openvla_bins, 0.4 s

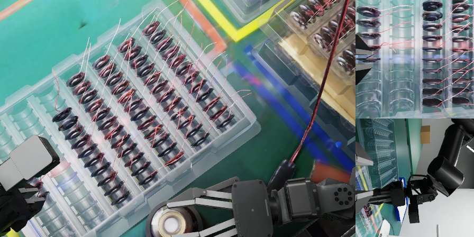R 1 139 695, -99 12 1, -12 -96 26, 36. L -235 130 820, 21 9 97, 59 78 -20, 13. Camera 884, 0 -26 -97

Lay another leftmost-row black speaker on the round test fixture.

128 128 128 128 128 128 90 127 131 136 128 128 128 33
